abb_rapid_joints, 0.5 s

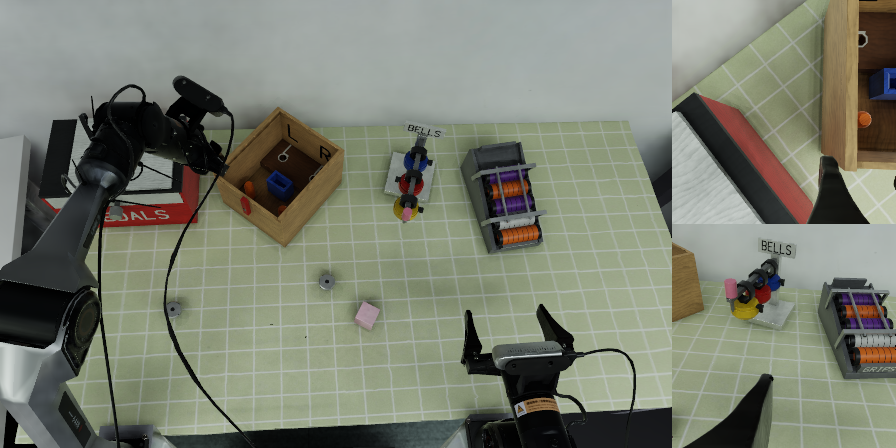R joints 1 -3 -2 -3 25 -2, 173 -297 176, 95 0 -30, 2 -100 8, 100. L joints -14 112 -99 -12 56 30, 470 157 175, 36 -24 -90, -61 -79 -3, 35. Camera -1 -7 909, 41 -6 -91, -5 -100 4
T_ROB_R: MoveAbsJ [1.3,-3.0,-1.6,-2.5,25.3,-1.5], vmax, fine, tool0;
T_ROB_R: g_MoveTo 100.4;
T_ROB_L: MoveAbsJ [-14.0,111.9,-98.5,-11.7,55.9,29.9], vmax, fine, tool0;
T_ROB_L: g_MoveTo 34.9;

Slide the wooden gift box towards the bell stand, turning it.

T_ROB_L: MoveAbsJ [-14.7,115.5,-101.9,-12.8,57.3,31.0], vmax, fine, tool0;
T_ROB_L: g_MoveTo 33.7;
